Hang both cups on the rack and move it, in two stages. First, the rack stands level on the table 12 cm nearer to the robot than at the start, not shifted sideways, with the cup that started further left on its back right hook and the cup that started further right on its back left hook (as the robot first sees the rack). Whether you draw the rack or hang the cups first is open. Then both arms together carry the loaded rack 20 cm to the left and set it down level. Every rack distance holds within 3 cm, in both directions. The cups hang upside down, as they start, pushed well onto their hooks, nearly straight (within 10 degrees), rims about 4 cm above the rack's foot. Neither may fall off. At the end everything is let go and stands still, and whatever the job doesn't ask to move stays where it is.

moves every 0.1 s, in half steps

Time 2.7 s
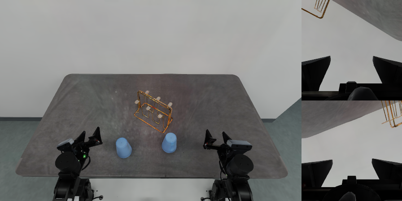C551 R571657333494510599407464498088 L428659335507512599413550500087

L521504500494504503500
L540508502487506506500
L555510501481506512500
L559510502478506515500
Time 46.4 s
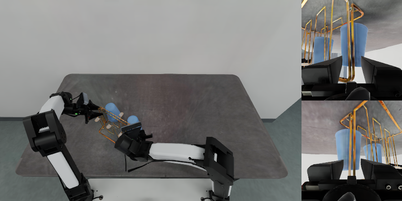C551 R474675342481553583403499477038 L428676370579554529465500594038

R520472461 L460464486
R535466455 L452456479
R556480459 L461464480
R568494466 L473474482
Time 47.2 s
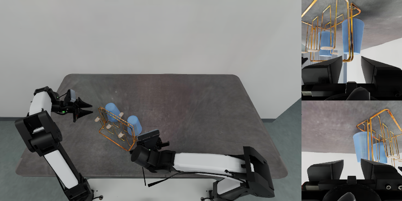C551 R493668330480553583403499477038 L419667367580553530465500594038

R569498477 L498502496
R571498476 L498502496
R569498477 L498502496
R569498477 L498502496
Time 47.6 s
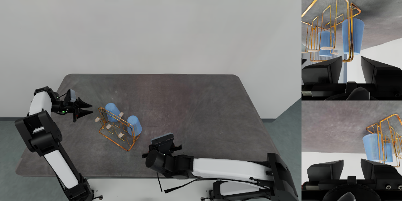C551 R506667325479552583403498477038 L419667367580553529465500594038

R573500477 L498502496
R570500478
R565498480
R559498481
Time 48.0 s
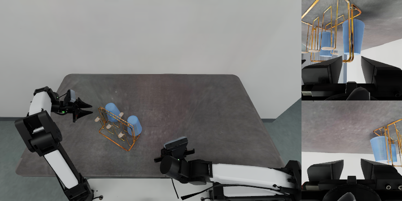C551 R518666321479552583403498477038 L419667367579553529465501594038

R553500484
R544500488
R533500491
R527500493
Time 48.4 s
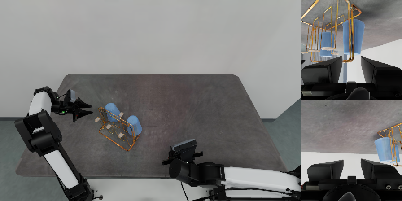C551 R525666319479552583403498477038 L419667367579553529465501594038

R525500493
R522500494
R522500494
R519500495
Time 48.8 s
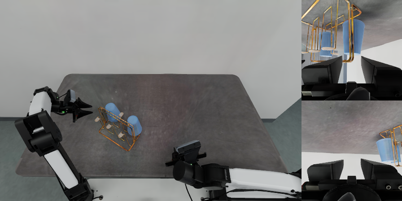C551 R528666317479552583403498477038 L419667367579553529465501594038

R519500495
R518500497
R513500498
R507500500
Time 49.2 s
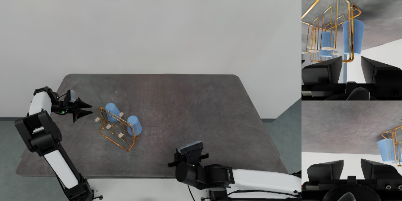C551 R530666317480553583403498477038 L419667367579553529465501594038

R506500501
R506500501
R504498500
R504498500
R504498500
R504498500
R504498500
R504498500
R504498500
R504498500
hold
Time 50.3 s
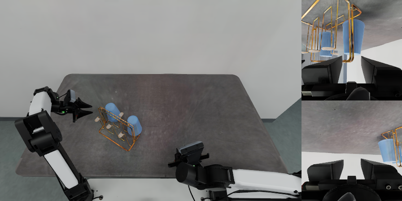C551 R530666317480552583403499477038 L419667367579553529465501594038

hold
hold
hold
hold
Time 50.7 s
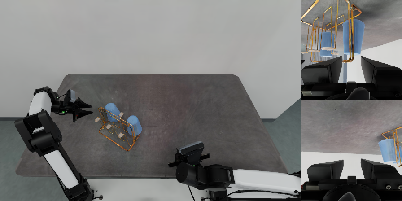C551 R530666317480552583403499478038 L419667367579553529465501594038

hold
hold
hold
hold
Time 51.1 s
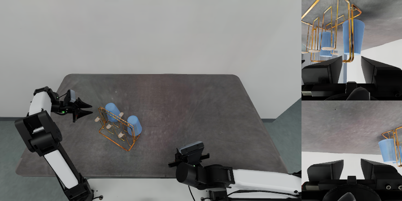C551 R530666317480552583403499478038 L419667367579553529465501594038

hold
hold
hold
hold
